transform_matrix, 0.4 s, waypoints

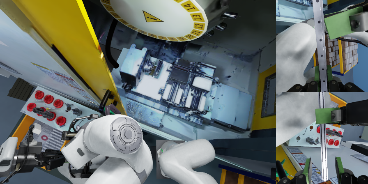R 72 217 513, 0 59 -81, -1 81 59, 44. L -2 240 485, 2 -80 -59, -25 -58 78, 13. Camera 57 -6 1084, 32 1 -95, 3 -100 0
right matrix: -1.000 -0.007 -0.004 0.072 -0.008 0.808 0.589 0.217 -0.001 0.589 -0.808 0.513; gripper: 0.044
left matrix: 0.967 -0.252 0.020 -0.002 -0.135 -0.579 -0.804 0.240 0.214 0.775 -0.594 0.485; gripper: 0.013

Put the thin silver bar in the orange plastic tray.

right matrix: -1.000 -0.010 -0.002 0.071 -0.010 0.809 0.588 0.176 -0.004 0.588 -0.809 0.571; gripper: 0.043
left matrix: 0.983 -0.180 0.048 0.006 -0.086 -0.669 -0.738 0.327 0.165 0.721 -0.673 0.469; gripper: 0.000
